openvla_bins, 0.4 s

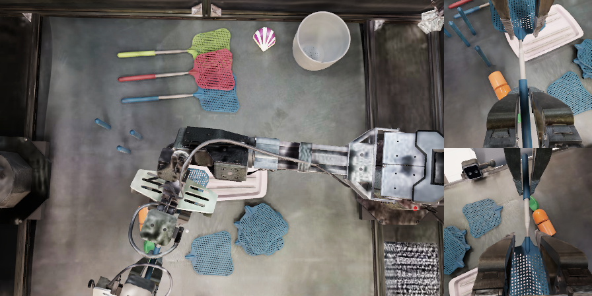R -104 139 675, -21 65 73, -95 -32 0, 25. L -137 219 688, 23 -61 76, 94 35 0, 11. Camera 854, 4 -10 -99

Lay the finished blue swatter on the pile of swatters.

160 119 109 135 134 164 100 128 128 127 128 128 129 0
